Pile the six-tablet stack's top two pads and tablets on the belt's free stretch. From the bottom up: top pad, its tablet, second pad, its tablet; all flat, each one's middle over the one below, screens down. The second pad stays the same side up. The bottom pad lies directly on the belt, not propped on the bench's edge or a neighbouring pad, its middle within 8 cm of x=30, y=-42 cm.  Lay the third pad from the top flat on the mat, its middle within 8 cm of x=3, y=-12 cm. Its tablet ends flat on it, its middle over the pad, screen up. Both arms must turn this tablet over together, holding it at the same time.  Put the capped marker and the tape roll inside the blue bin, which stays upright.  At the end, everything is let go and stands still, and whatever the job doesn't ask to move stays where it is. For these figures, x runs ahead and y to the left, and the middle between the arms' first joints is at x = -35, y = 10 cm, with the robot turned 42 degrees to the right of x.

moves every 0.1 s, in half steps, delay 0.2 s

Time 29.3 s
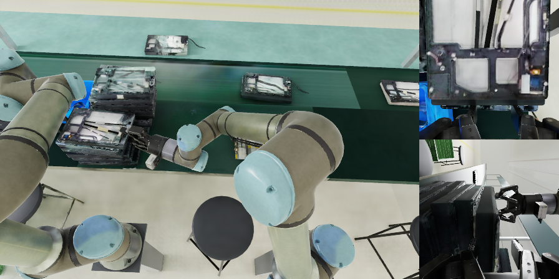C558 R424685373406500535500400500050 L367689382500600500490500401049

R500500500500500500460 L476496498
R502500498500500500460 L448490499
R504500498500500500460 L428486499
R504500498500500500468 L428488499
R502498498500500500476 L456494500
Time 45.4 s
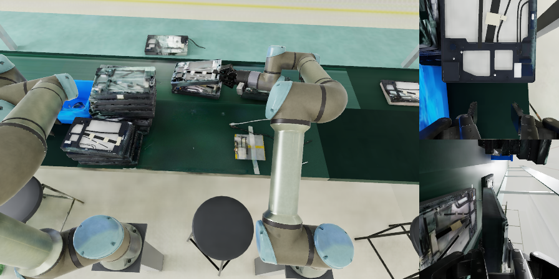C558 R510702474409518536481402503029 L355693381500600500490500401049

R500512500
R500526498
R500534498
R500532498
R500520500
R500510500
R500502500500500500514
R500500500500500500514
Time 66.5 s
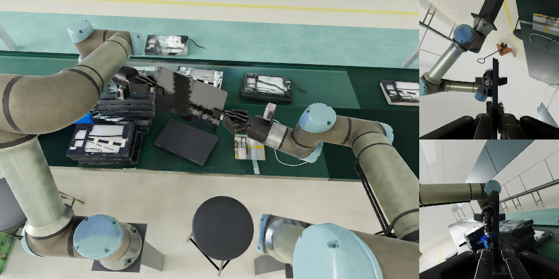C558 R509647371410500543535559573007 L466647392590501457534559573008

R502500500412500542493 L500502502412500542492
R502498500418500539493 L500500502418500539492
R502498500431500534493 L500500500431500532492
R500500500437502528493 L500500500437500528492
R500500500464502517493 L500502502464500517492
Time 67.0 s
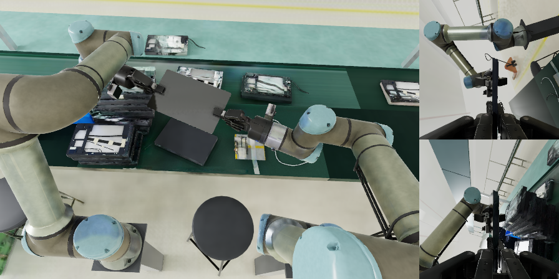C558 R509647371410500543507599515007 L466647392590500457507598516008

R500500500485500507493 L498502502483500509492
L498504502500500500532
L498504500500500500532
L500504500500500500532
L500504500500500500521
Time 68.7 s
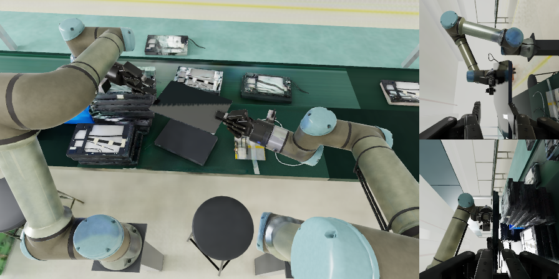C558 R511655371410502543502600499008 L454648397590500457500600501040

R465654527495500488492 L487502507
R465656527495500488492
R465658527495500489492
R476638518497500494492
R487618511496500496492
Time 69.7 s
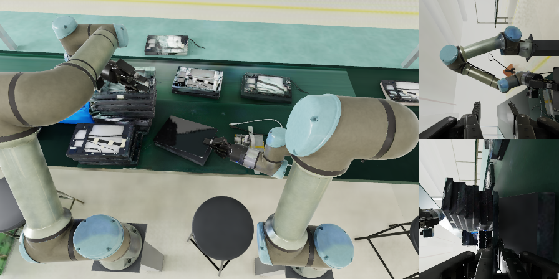C558 R501709379411514543513599494008 L451648399590500457500600500040

R500496500500500500513
R500502500497500490517
R502506498492500481507
R504514498485498467512
R506516497482500460508
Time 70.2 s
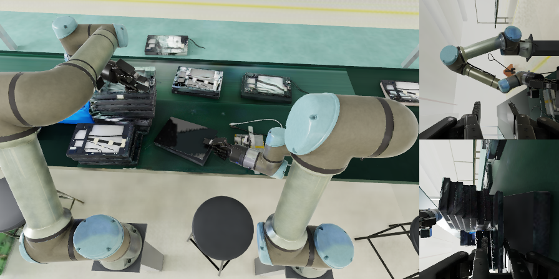C558 R502710379412520542518598491024 L451648399590500457500600500040

R512514495485498463511
R521510492489500471500
R527504488493500483500
R531500487497500490500
R521498490
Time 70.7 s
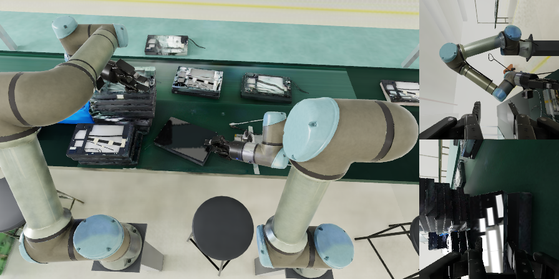C558 R505713377420546538542589480036 L451648399590500457500600500040

R510498497
R500500500
hold
R515488493
R532474485
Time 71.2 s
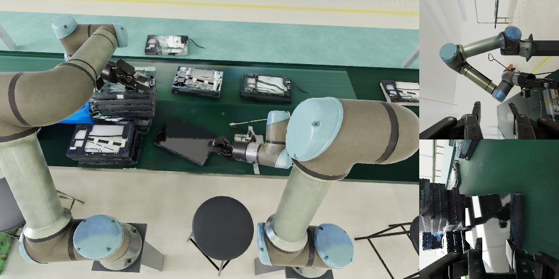C558 R508712376420547538543588480036 L451648399590500457500600500040

R542440480
R538414481
R529414487
R523430490
R512464495
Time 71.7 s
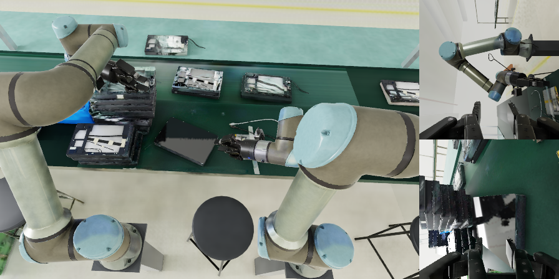C558 R515699372420547538543588480036 L451648399590500457500600500040

R506484499
hold
hold
hold
hold
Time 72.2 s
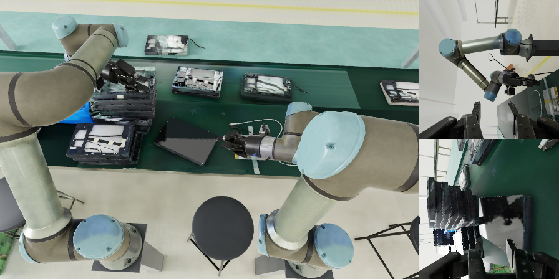C558 R517695372420547538543588480036 L451648399590500457500600500040

hold
hold
hold
hold
hold
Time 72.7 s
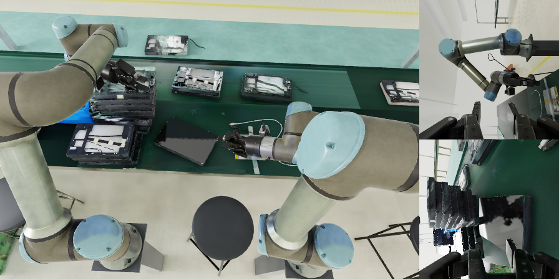C558 R517695372420547538543588480036 L451648399590500457500600500040

hold
hold
hold
hold
hold
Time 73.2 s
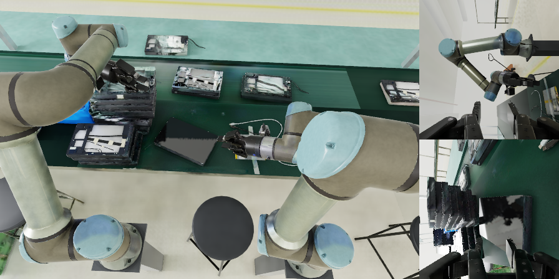C558 R517695372420547538543588480036 L451648399590500457500600500040

done
